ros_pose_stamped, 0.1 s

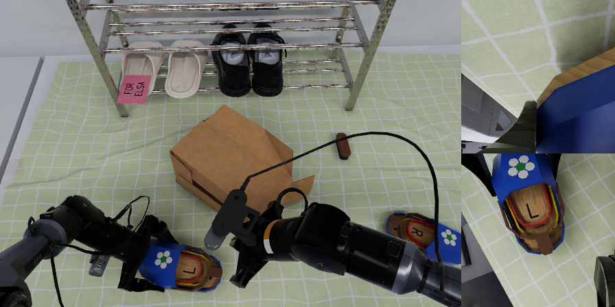R 204 34 180, 25 42 -87, 87 -49 1, 0. L 206 179 54, -15 -59 -80, 96 -26 1, 86. Camera 6 50 777, 54 -2 -84, -3 -100 0
right_pose: {position: {x: 0.2039, y: 0.0337, z: 0.1804}, orientation: {x: -0.836, y: -0.488, z: -0.220, w: 0.123}}
right_gripper: {position: 0.0000}
left_pose: {position: {x: 0.2057, y: 0.1789, z: 0.0536}, orientation: {x: 0.754, y: 0.574, z: -0.251, w: 0.198}}
left_gripper: {position: 0.0864}

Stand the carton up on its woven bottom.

right_pose: {position: {x: 0.2362, y: 0.0397, z: 0.1945}, orientation: {x: -0.855, y: -0.462, z: -0.208, w: 0.114}}
left_pose: {position: {x: 0.2024, y: 0.2109, z: 0.0586}, orientation: {x: 0.715, y: 0.617, z: -0.248, w: 0.216}}
left_gripper: {position: 0.0458}
